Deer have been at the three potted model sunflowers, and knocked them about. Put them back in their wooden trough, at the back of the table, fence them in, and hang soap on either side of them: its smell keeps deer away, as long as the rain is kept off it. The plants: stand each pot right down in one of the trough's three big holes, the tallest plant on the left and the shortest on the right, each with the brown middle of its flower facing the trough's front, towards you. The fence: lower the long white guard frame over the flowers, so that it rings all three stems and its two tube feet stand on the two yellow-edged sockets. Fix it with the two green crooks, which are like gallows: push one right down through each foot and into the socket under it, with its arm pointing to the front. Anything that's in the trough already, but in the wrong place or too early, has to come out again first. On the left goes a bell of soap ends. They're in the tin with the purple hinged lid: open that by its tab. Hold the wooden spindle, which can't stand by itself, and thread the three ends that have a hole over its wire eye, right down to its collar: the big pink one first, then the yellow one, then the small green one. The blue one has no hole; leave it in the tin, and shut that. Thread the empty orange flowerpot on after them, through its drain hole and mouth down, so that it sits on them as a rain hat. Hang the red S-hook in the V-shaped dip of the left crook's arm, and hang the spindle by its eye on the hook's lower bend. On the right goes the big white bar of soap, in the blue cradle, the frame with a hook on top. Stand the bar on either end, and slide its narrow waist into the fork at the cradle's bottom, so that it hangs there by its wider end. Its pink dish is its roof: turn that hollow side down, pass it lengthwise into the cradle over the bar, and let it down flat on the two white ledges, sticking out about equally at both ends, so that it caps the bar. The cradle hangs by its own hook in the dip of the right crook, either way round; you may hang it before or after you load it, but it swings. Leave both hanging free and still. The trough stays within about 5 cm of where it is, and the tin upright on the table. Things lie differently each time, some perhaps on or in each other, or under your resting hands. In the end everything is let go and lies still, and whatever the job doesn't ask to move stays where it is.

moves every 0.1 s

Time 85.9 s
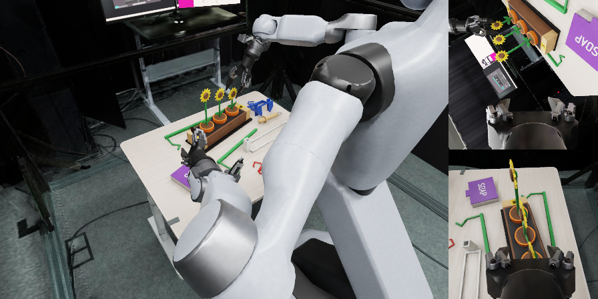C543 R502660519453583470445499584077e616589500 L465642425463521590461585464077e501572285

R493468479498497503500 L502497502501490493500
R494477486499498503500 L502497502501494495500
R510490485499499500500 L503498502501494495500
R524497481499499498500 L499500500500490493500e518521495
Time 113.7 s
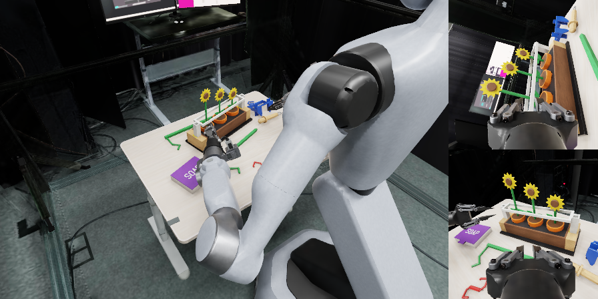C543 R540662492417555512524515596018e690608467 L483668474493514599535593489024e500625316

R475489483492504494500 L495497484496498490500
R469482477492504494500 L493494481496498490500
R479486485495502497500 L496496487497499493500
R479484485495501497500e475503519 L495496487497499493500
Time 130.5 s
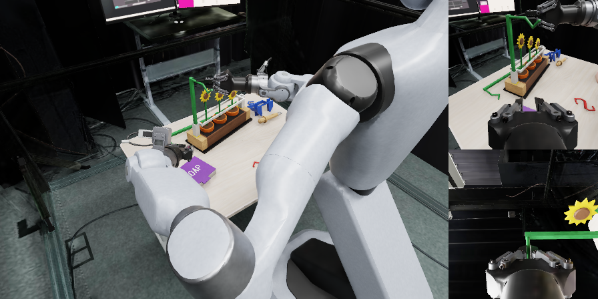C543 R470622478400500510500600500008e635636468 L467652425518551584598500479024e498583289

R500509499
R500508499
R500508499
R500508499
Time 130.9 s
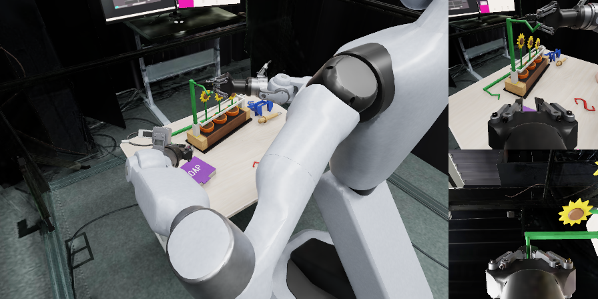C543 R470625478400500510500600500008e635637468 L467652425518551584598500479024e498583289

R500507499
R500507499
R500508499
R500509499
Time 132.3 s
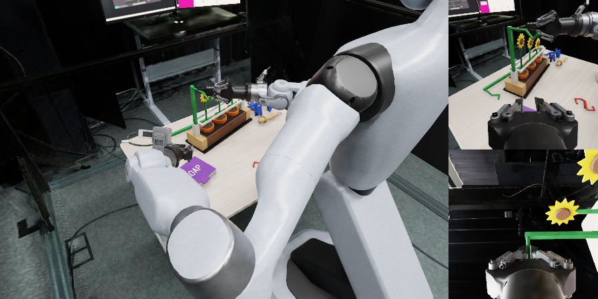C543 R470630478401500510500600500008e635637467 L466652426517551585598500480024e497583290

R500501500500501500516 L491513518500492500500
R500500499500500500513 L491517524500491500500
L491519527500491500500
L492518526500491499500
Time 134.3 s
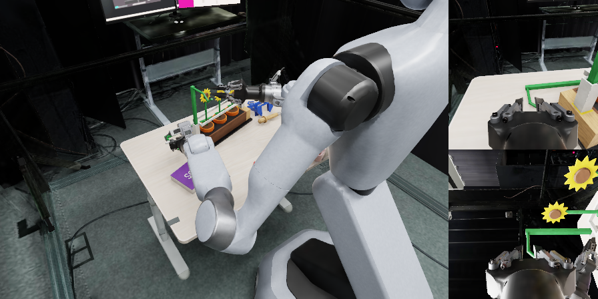C543 R483631477401500510501600500022e648636466 L441688477455549575586500551024e499634335

L496507512500496500500
L495506508500496500500
L497505509501497500500
L497505508501498500500
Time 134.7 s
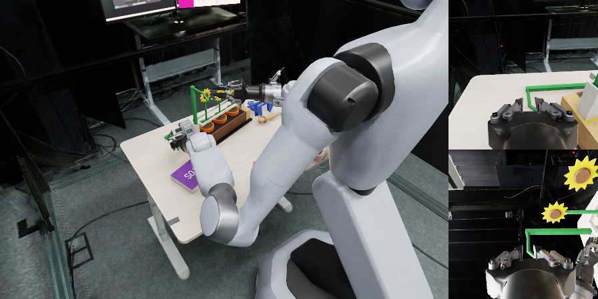C543 R483631477401500510501600500022e648636466 L440691481452549573583500556024e501637341

L497504506500498500500
L497503505500498500500
L499503506500498500500
L498504506
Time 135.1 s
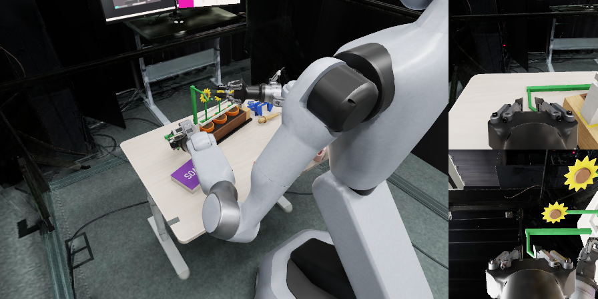C543 R483631477401500510501600500022e648636466 L438692483450549571582499558024e502638344

L499503506500498500500
L499501503
L501499502
hold
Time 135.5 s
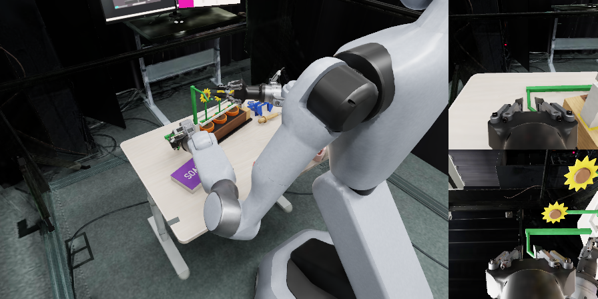C543 R483631477401500510501600500022e648636466 L438693483449549570581499559024e503639346

hold
hold
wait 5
L496509506
L493517511
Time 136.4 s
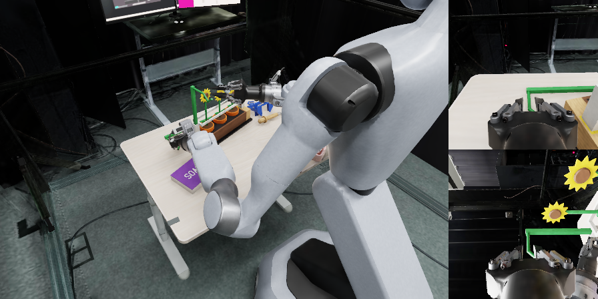C543 R483631477401500510501600500022e648636466 L437694485448549571581500559024e503639347

L495516508
L495513506
L495511507
L496511507
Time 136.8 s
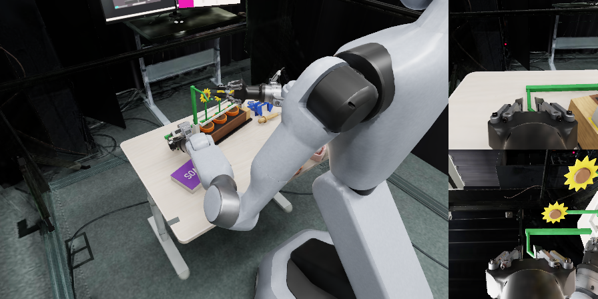C543 R483631477401500510501600500022e648636466 L435699488448549570581500559024e503640352

L497510506
L497507504
L498505504
L497505505
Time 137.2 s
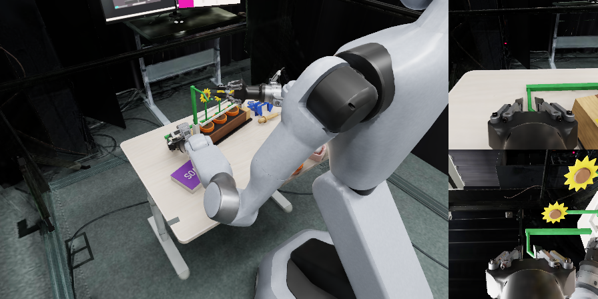C543 R483631477401500510501600500022e648636466 L434701490448549570580500559024e503640355

L497505506
L497505505
L498504503
L500502502
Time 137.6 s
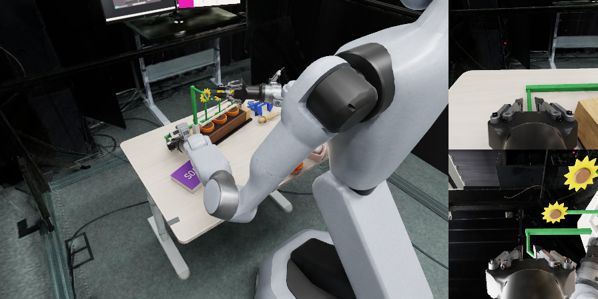C543 R483631477401500510501600500022e648636466 L432703492448549570580500559024e502640358

hold
hold
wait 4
L500502500500500501476
L500502499500500501476
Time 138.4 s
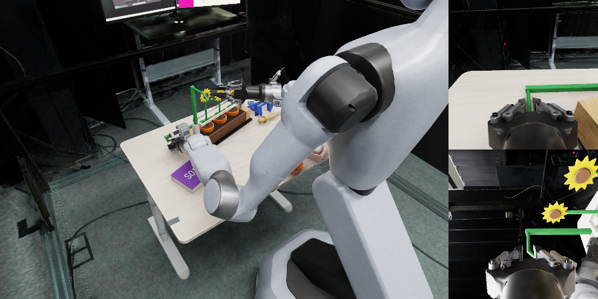C543 R483631477401500510501600500022e648636466 L432703492448548571581500559011e502640358

L500502499500500500486
L500501499500500500493
L500501499500500500493
L500502498499500500493
L500502498
L500501499
L500501498
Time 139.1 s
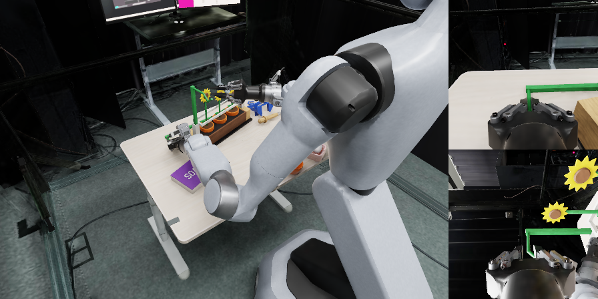C543 R483631477401500510501600500022e648636466 L433703492448548571581500559008e503640358

L500501498
L499501498
L499501498
L499501498
L499501498
L499501498
L499501498
L499501498
L500501499
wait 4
R501500502504501498506 L500488499
R502501505508502496506 L500475499
R503500506511503496500 L491470490502499499493
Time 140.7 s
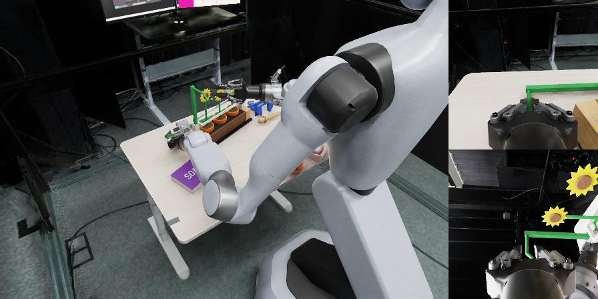C543 R483631478401503513504600508027e648635468 L433698490448550570581501559008e502639355

R504500507513504495500 L483473481
R503500505511503496500 L482483478500499499493
R503499505510503497500 L483487478500499498493
R503502506511503495500 L482488477502499498493
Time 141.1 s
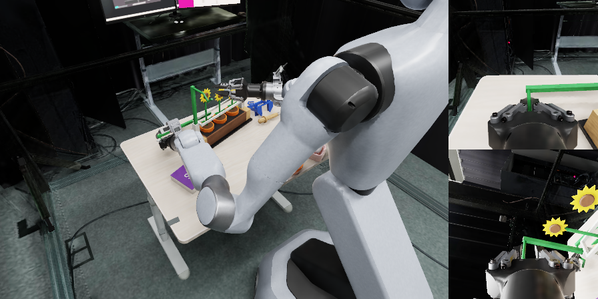C543 R485631481402506519510597521027e649633470 L427693483449551569580499560008e499637349

R503501505511503495500 L477490471501498499493
R502498503507502498500e500500500 L486492483
R502500503507502497500e500500500 L487483490502499500493
R503502506510503496500 L485474491504498500493
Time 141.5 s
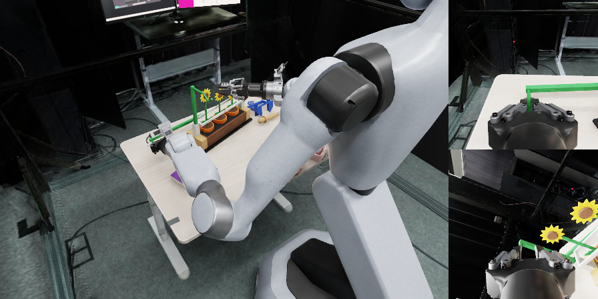C543 R486632483403510524517593533027e649632471 L421691474448552568579498562008e497635342

R503499506512503496500 L476467487504497501493
R502501503507502497500 L486478494503499501493
R502499503506502497500 L490475501503499502493
R503501505510503496500 L491469505504499502493
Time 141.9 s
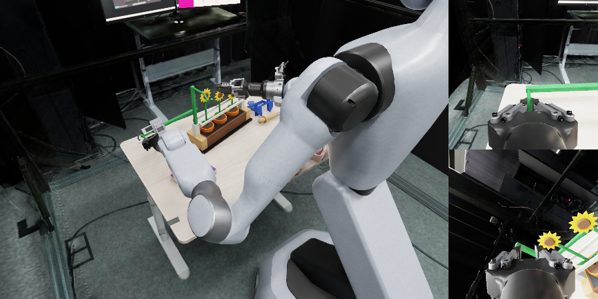C543 R487632486405511530524586545027e649631473 L414680471445549568577496564008e495632339

R503499506512503496500 L485459506506498503493
R502501503507502497500 L488470504504499502493
R502500504507502497500 L493471507504499502493e493495501
R503501506510503496500 L493465510505499503493
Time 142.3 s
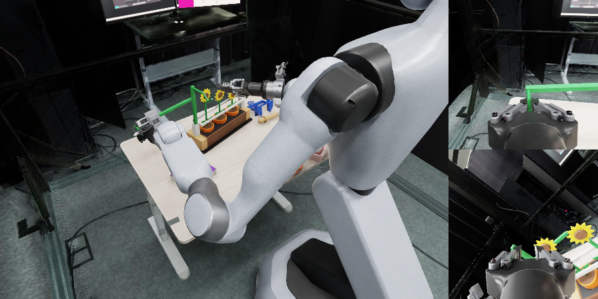C543 R488632488407512535531578555027e648629475 L410669472443544569575496566008e494631339

R503500507511503496500e498500501 L492457513506499504493
R502500504507502497500e499501499 L494471509504499503493
R502501503506502497500 L496470509504499503493
R502501504509503496500 L497465511505499503493
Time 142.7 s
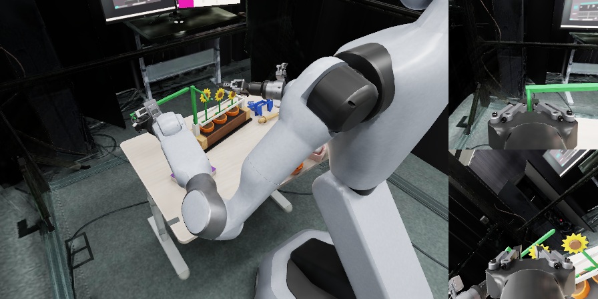C543 R490633490409512540537569562027e648629475 L408658475440538570574496567008e492630341

R502501505511503495500 L498457515506499504493
R501500502507501497500 L498470510504499503493
R502500503507502497500 L501471511504499503493
R503500506510503496500 L500465512505498504493
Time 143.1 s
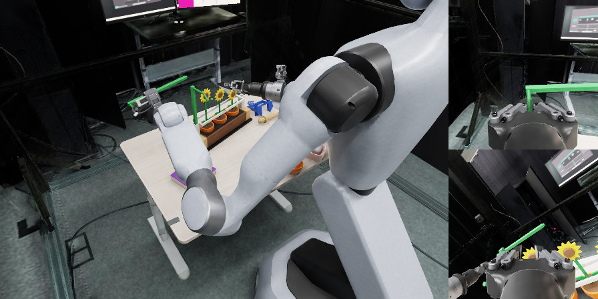C543 R491633492412512546543558569027e647628477 L408647479437532570573496568008e492630343

R502501505511503496500 L502457516507499504493e493496509
R501501503507502497500 L501470511505500503493e492495504
R502503504507502496500 L503471511504500503493
R503501507510503496500e498502498 L504467513504499504493
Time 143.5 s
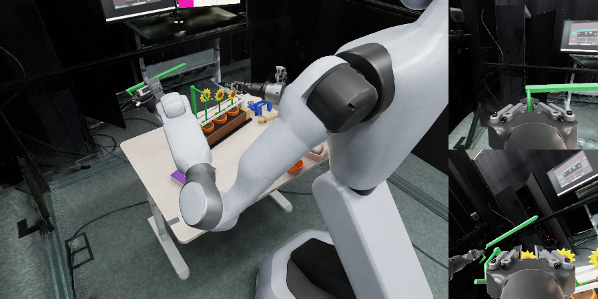C543 R492633494414510550548549573027e646627477 L408637482435527571572495569008e490630345

R503502507511503495500e498503498 L506459517505499505493
R502504505507502497500 L505473512504500503493
R502502505507502497500 L506473512504500502493
R503502506510503496500 L506467513505499503493
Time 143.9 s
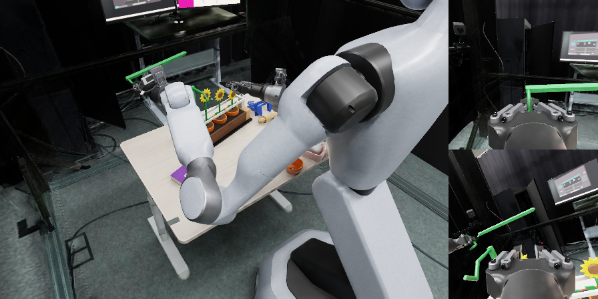C543 R493633497416507555553535577027e645628477 L410625487432520571571495570008e489630350

R502502507511504495500 L509458517506499505493
R501503504507502496500 L506472511504500503493e494496509
R501501504507502497500 L508473512504500503493e494495509
R503501507510503496500 L508467513504499505493
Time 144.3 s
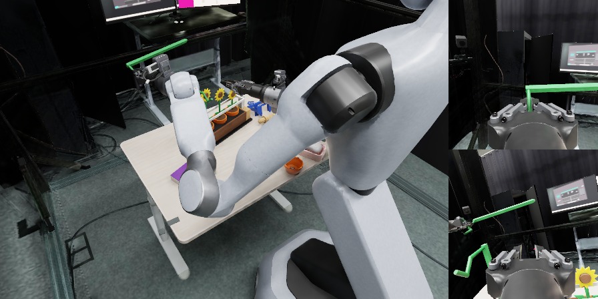C543 R494633499419505559558522578027e643628478 L412614491430513570570496571008e488629355

R503503508511504495500 L512460517506499505493
R502502505507503496500 L508473511504499503493
R501502504507502496500 L510474512504500503493
R502501506510503496500 L513469513504499504493
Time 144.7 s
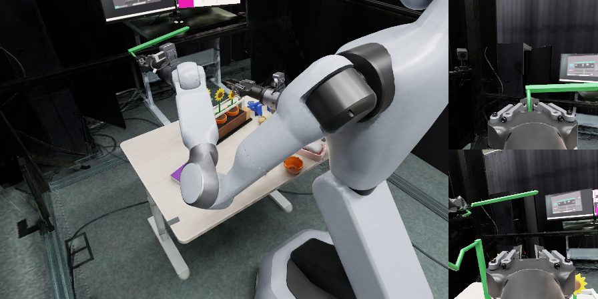C543 R496633501422502563563509578027e642627478 L416603495428506569569496572008e488630360

R503503508512504495500e498503497 L517463516505499505493
R502503505507502497500e499503497 L512474512504500503493
R503503506506502497500 L515477511503500503493
R504501508510503496500 L519473512503498504493e497496516
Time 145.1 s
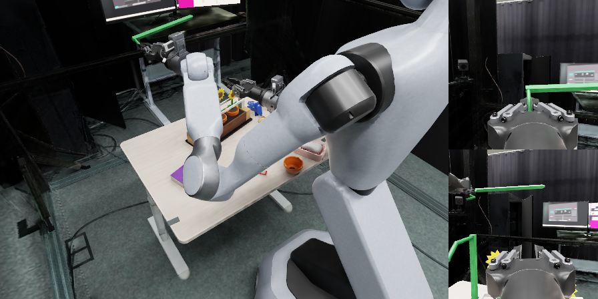C543 R497633503424497565565496576027e641628478 L421594499426500567567497574008e489630366

R504503509512504495500 L526468516504499505493e498496520
R502503505507503496500 L518477511503500504493
R501502504507502496500 L522484509502499503493
R502500506510503496500 L528484509501498504493
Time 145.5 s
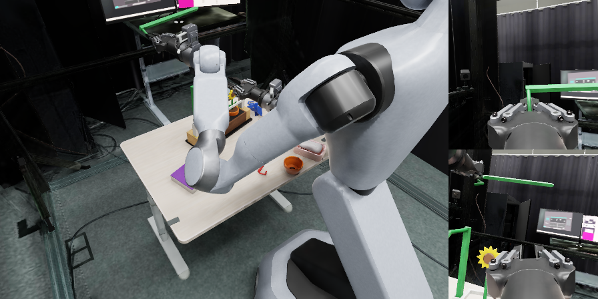C543 R498634505427493568568483571027e640627478 L429587503424494565565499576008e489629372

R504502509512504495500e497502498 L538482514502500504493
R502502505507502497500 L523487508502500503493
R503504506506503497500 L525496507500500503493
R503501507510504496500 L530502505498499503493e502500506
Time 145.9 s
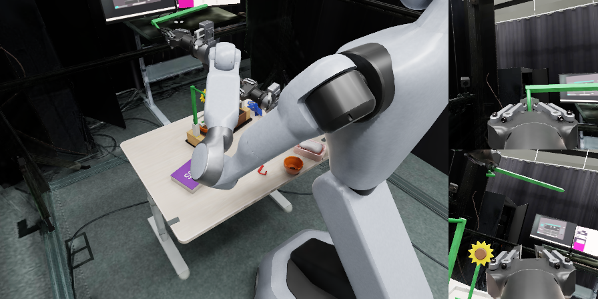C543 R499634507429488570570471565027e640628478 L440585505423491563563503577008e492631377

R503502507512504495500 L540505509497500503493e504501508
R502502505507502496500 L525500506499501503493
R502502506507502496500 L524505505499502502493
R503500507510503496500 L526513503497501502493
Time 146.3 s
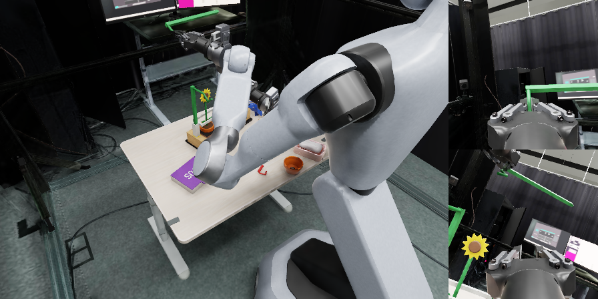C543 R500634509431483571570459558027e638627479 L451588507424491564563508577008e493631378

R504502509512504495500 L533520505495501502493
R502502505507503497500 L522511503497501501493
R502502505507503497500e498503497 L520514503497501501493e499499499
R502500506510503496500 L522519501496501502493e498499497
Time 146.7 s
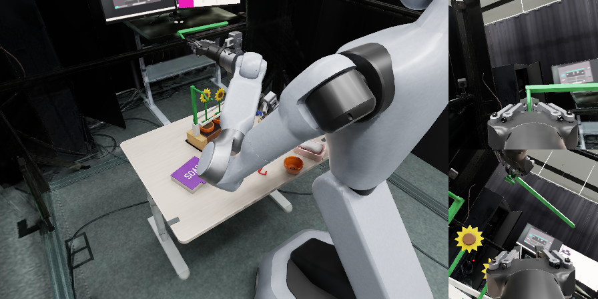C543 R501634511433477571570449549027e637627479 L460596508424493564563515576008e496633378

R504503509511504495500 L527524504495503502493
R503502506508503496500 L517515502497501501493
R502501505508503497500 L517517501497501501493
R502500506510503496500 L520522501495502501493
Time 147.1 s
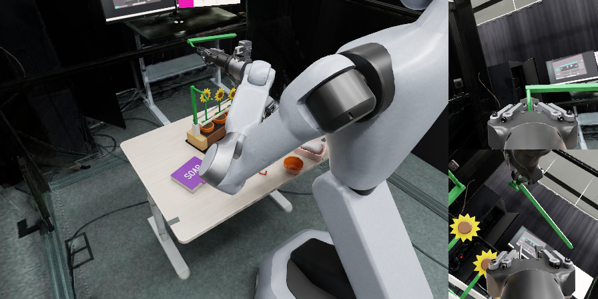C543 R503635514435472571569439539027e636627479 L468604508425496566564521574008e497634377

R503502508511504495500 L524530501494502501493
R503501506508503497500 L516516501497501501493
R502501505508502496500 L517518502496502500493
R502500506510503495500 L519521501496501501493e503502500
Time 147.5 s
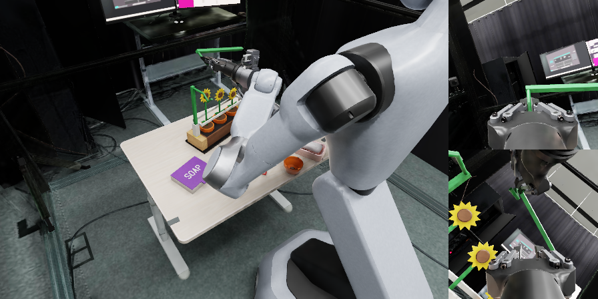C543 R504635516436467569567431528027e635627480 L475613508426499567565527571008e499636376

R504500508510504496500e499502498 L522525502495502501493e504503500
R502501506508502497500e500503497 L516518503496502500493
R503503506508503497500 L512513501498501500493
R504502507509504496500 L511511501498501500493
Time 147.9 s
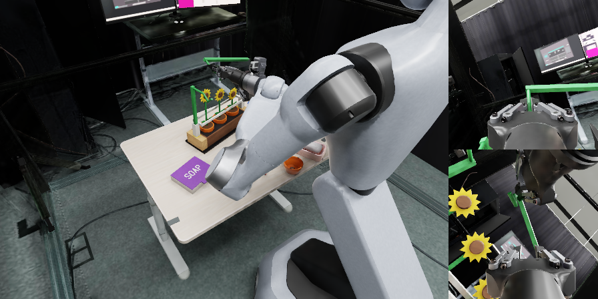C543 R505635518437462568565426518027e635627479 L480620508427502569565532569008e501637375

R502502505508503496500 L511512501
R502500505507502497500 L509508501499500500493
R501500504505501498500 L507506501
R502500504507502497500 L503502502
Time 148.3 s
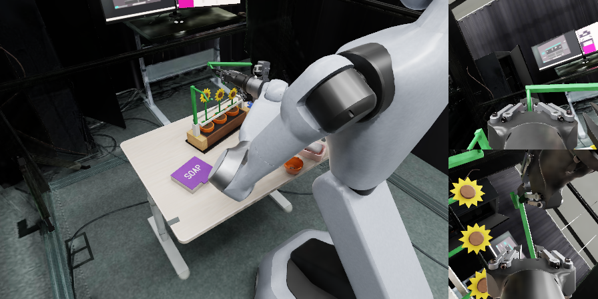C543 R506636520437458566561421508027e634627479 L484625508427504569566534567008e503638375

R503500506510503496500e500503496
R503501507510504496500e500504496 L501498501
R503503507507504497500 L501497501
R502501505508503497500 L501497501e496497501
